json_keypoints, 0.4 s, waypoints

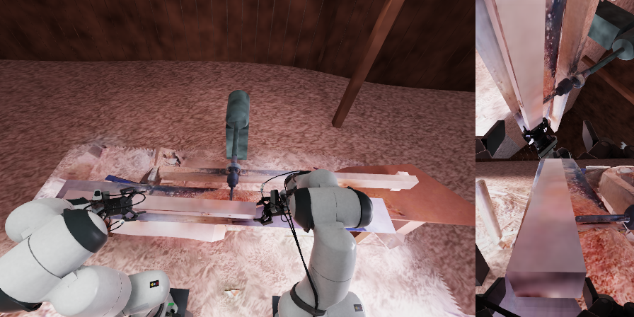R 455 -110 33, 1 87 -50, 100 -2 -1, 90. L 392 414 200, 50 -72 -48, 76 9 65, 90. Camera -89 -41 1150, 63 3 -77, 6 -100 1
{"right": {"points": [453.2, -213.5, 92.3, 400.0, -108.2, 33.3, 509.6, -110.8, 31.7]}, "left": {"points": [332.0, 499.8, 258.0, 433.9, 419.0, 235.5, 351.0, 408.7, 164.5]}}

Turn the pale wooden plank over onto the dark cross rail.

{"right": {"points": [456.1, -250.0, 198.1, 400.4, -154.1, 126.7, 510.0, -153.7, 125.9]}, "left": {"points": [335.2, 500.2, 261.9, 435.7, 418.3, 238.0, 352.1, 409.1, 168.1]}}
